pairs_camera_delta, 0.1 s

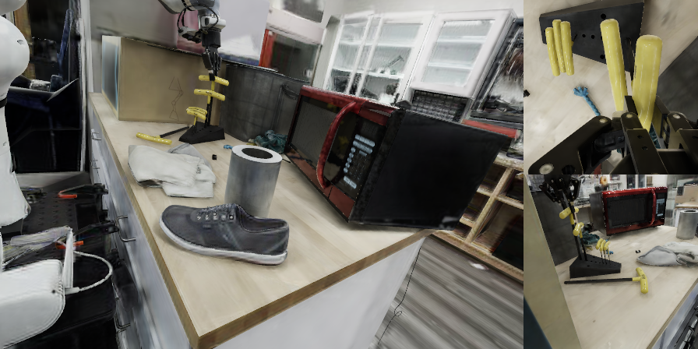R -197 -394 1032, 1 96 28, 27 -28 92, 20. Camera 297, 19 -91 -36

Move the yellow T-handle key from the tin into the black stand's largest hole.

position x=-4 y=+10 z=+2 rotation rx=+0.6 ry=-0.2 rz=+0.2 grip=-20
